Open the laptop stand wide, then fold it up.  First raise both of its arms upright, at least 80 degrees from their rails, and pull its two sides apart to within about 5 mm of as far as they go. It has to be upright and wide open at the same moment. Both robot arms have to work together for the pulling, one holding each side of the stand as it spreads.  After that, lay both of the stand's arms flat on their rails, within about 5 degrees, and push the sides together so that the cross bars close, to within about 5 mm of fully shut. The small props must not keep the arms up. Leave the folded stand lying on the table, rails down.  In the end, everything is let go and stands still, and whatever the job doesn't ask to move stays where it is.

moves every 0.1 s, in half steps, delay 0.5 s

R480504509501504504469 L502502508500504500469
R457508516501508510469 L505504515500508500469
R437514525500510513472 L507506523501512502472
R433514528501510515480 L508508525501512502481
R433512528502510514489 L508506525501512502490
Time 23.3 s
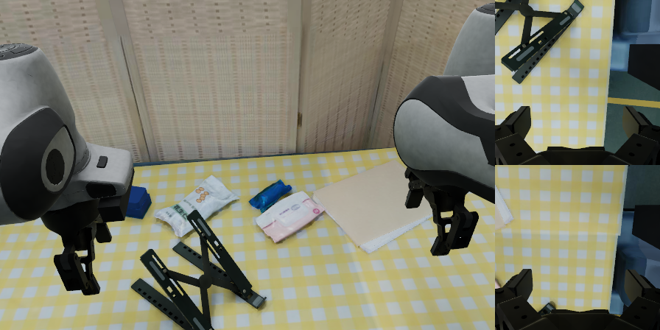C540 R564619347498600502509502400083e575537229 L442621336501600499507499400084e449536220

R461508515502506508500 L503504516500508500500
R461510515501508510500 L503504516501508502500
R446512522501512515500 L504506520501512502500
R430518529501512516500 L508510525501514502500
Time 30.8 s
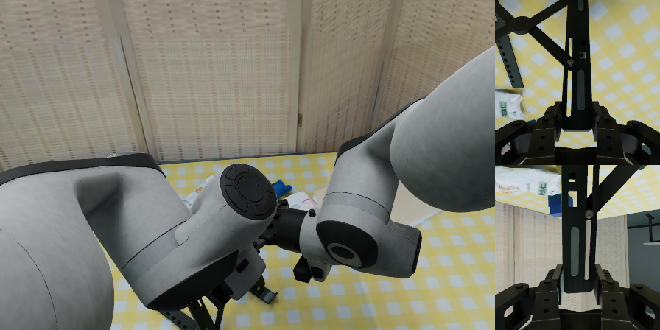C540 R494644378417522551448497415027e563532285 L470644346457584534438500421027e454532233

R513500496506500506490 L509500489504500507490
R513500496504500505490 L511500488504500507490
R515500495504500507490 L513500487504500507490
R515500495506500506490 L513502487504500507490
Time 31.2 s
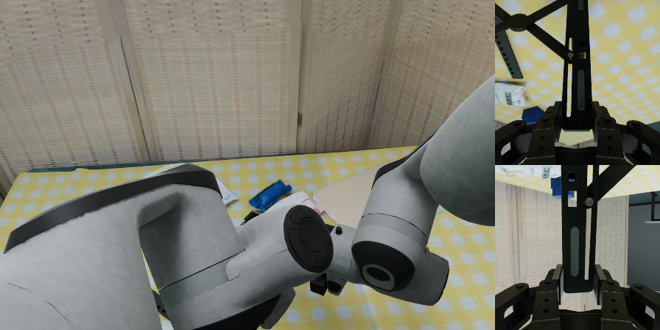C540 R499643375415511552448498415026e565532286 L474643343450577539438500421027e456533229

R514502498506500506490 L511502490504500505490
R516502499504500505490 L511502490504500505490
R511502503 L506502494e495496510
R508502504 L503502495e493496511
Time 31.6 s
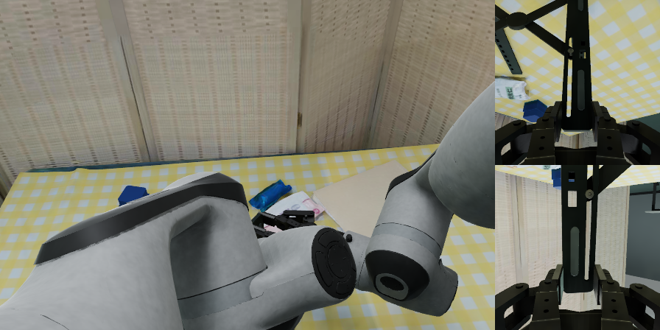C540 R502643374415505552448499415026e565533288 L476643340446573542438500421027e457534228

R504502505
R504502505
R504502505
R504502505
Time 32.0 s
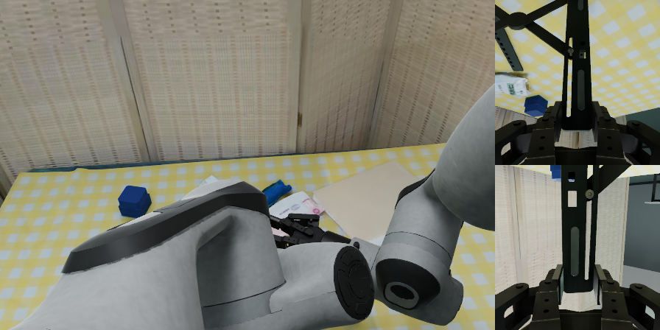C540 R503643372414501552448499414026e566533290 L478643339444570544438500421027e457534228

R504502505
R504502505
R504502505
R504502505
R504502505
R504502505
R504502505
R491498511496502493490 L490498508494500496490
R478496518491502486490 L481496519490500489490
R460498532484502476490 L463500533482500478490
R447502538481500473490 L452504539479500473490
R439510539477498470490 L447510545475500470490
R440516536477500470490 L452514547475500470490
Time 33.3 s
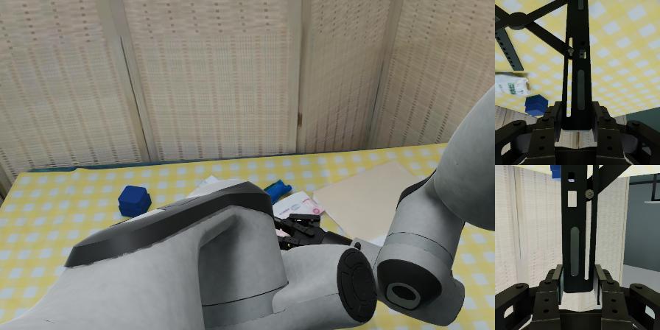C540 R503643373414502552448499414026e565533289 L478643340445571543438500421027e456533230

R445524533478500471490 L459522547477500470490
R445526531478498471490 L459526549477500470490
R445532531476498472490 L461530548477500470490
R444532529476498472490 L462530550477500470490
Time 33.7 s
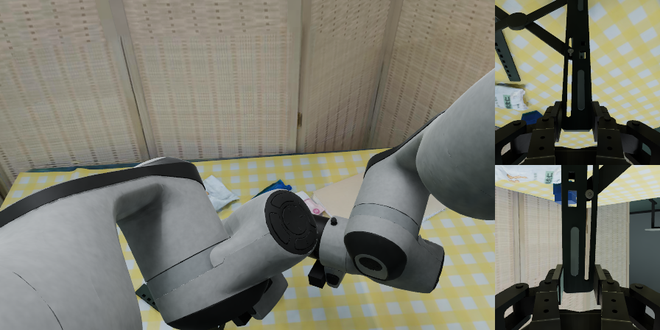C540 R493644380417526550447497415026e563532285 L468644347459585532439500421027e453532234

R465520514486498483490 L481518532488500483490
R469524514489498487490 L483522531489500485490
R467534515486498483490 L481532532486500482490
R456538519484498482490 L474538538485498480490
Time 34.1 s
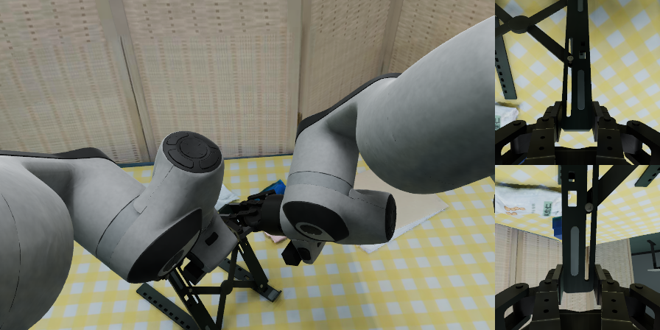C540 R481650388427553543446494416026e556535290 L458650357482597514439500421027e449529248

R452544516486496483490 L474542538487496481490
R465548514486496483490 L483544533487496479490
R466550518486498483490 L481546532487498479490
R462556512487498481490 L481552532487498479490
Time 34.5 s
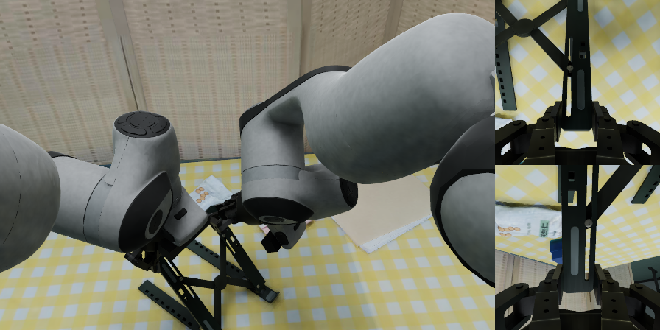C540 R475655391433564537446492416026e550539296 L454655362493600505439500421027e447529260

R465558509487496481490 L486554528486496477490
R471554509488496483490 L485550524487498479490
R476558510486498483490 L486554521487498481490
R482556508488498483490 L490552516487498481490
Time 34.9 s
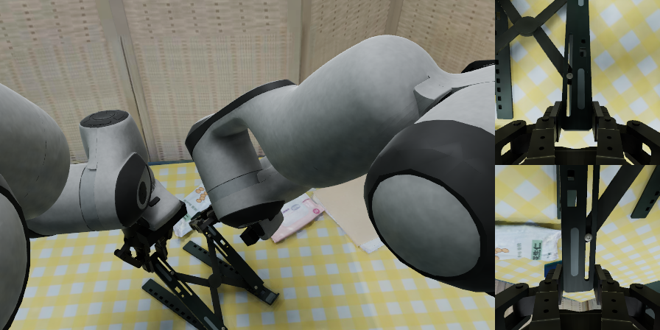C540 R467665395441575529446490416027e542546304 L448665369507600494441499419027e447532277

R484554508488498483490 L490552514489498480490
R487536504492498490490 L494534513494498487490
R494524502495500491490 L499522509495498491490
R498522501496500493490 L501520508496500493490
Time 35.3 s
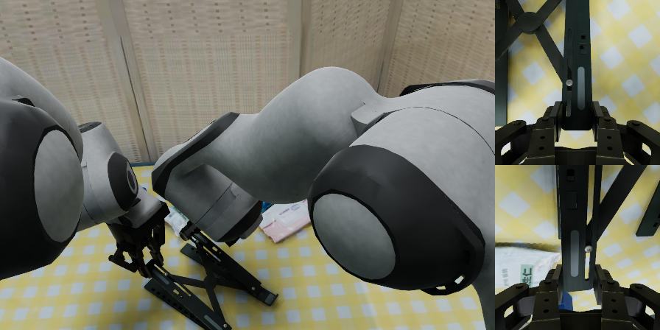C540 R461676397450584521446489417027e534554309 L445676372521596485443500418027e446539293

R493528498495500491490 L497526505495500491490
R492524501496500493490 L496522506496500493490
R496516501496500495490 L497516505498500494490
R498508501 L499508504
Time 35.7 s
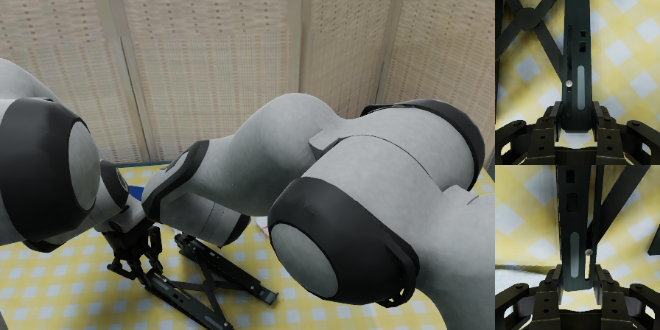C540 R459685398458590516445489417026e527561310 L443685374532592478444500417027e443545303

R497510499497500497490 L499508504499500496490
R497512497 L499512504
R497516499496500495490 L499516504496500495490
R497514499 L499514504
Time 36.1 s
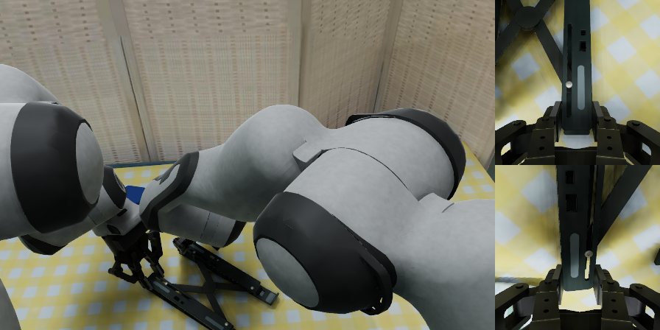C540 R458689398462592513445489417026e524563311 L443689374536590475444500417027e442548307

R497508499 L499508504
L499502504
L499500504
L499500504
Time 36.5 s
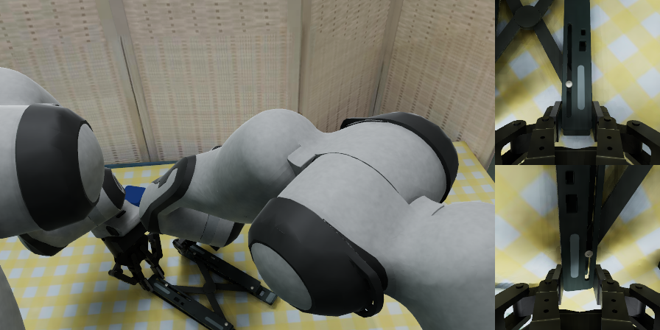C540 R458691398464592512444489418026e523564311 L443691374538589474444500417027e441550309

hold
hold
hold
hold
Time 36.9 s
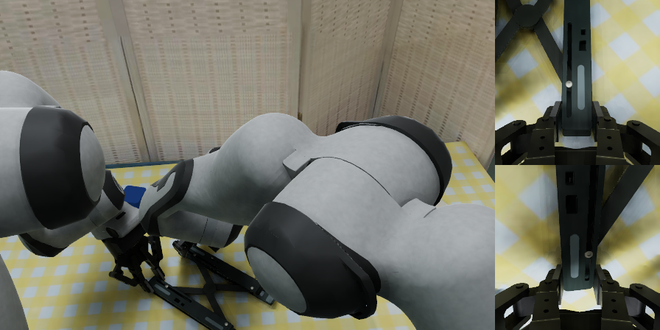C540 R458692398464593512444489418026e523565311 L443692374538588473444500417027e441551310

hold
R500500500499500498517 L498502501499500498518
R500500500499500498517 L498502501499500498518
R499500498498500501517 L500500500500500500518
R502498499498500501512 L501498497500500500511
L503498497
L501498496
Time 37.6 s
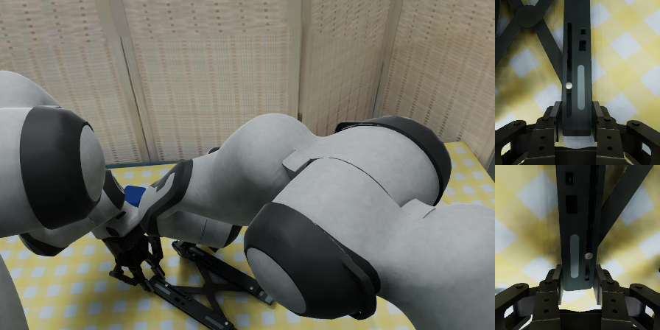C540 R458692398465593512444489418029e523566311 L443692375539588474444500417030e441551310

L501498496
L501498496
L501498496
L501496496
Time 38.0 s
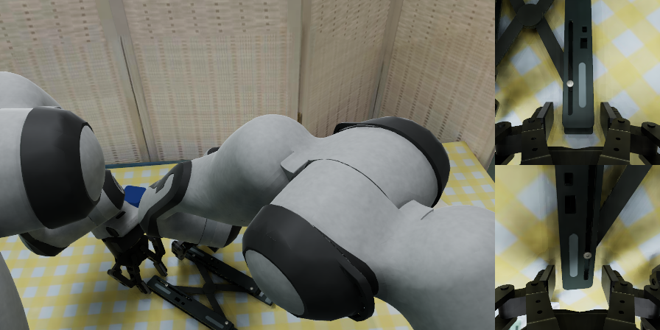C540 R458692398465593511445489417044e522566311 L443692375539588474444500417044e440552310

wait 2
R500484500 L500484500
R501468502 L499468498
R516462499496500501500 L510462484505500496500
R532470496492500501500 L517468469509500495500
